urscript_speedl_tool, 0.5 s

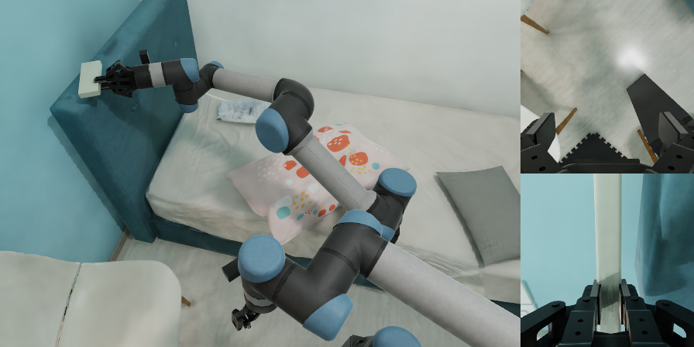R -502 696 890, -97 0 -23, 0 100 0, 14. L 6 814 228, 2 100 -2, 83 -1 56, 85. Camera 1679, 0 80 61, 100 0 0

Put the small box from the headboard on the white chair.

speedl(in_tool([-0.020, -0.007, 0.016, -0.08, -0.04, -0.03]), a=5) # right
rq_move(254) # right
speedl(in_tool([0.000, 0.000, 0.000, 0.00, 0.00, 0.00]), a=5) # left
rq_move(0) # left
